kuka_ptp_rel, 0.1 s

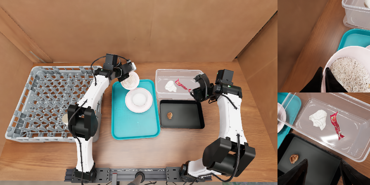R joints -19 98 88 -57 -22 -39, 402 -323 203, 47 23 -85, 42 -91 -2, 48. L joints -13 130 115 -33 21 51, 569 53 162, 52 -49 -69, -84 -41 -35, 8. Camera 54 -15 905, 45 0 -90, -1 -100 -1

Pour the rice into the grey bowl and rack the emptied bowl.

R: GRIP(47.6)
L: PTP_REL {A1 -0.21, A2 -0.37, A3 -0.71, A4 0.52, A5 -0.49, A6 0.16}
L: GRIP(0.0)
